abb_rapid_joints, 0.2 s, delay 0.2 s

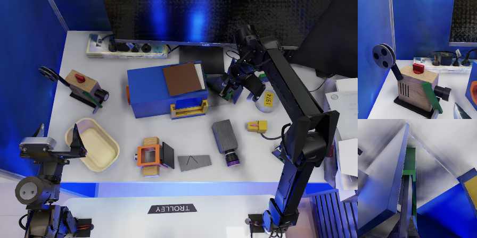R joints 11 117 104 -63 -9 139, 435 -189 100, 16 20 -97, -80 60 -1, 5. L joints 2 5 0 7 3 0, 254 306 172, 100 -2 -1, -2 -100 0, 88. Camera 7 -2 856, 37 -3 -93, -2 -100 3
T_ROB_R: MoveAbsJ [11.4,116.6,103.6,-62.9,-9.0,139.1], vmax, fine, tool0;
T_ROB_R: g_MoveTo 5.0;
T_ROB_L: MoveAbsJ [2.2,5.5,0.4,7.1,3.3,-0.2], vmax, fine, tool0;
T_ROB_L: g_MoveTo 87.8;

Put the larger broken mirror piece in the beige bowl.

T_ROB_R: MoveAbsJ [11.6,116.7,116.5,-74.9,-9.5,138.1], vmax, fine, tool0;
T_ROB_R: g_MoveTo 0.0;
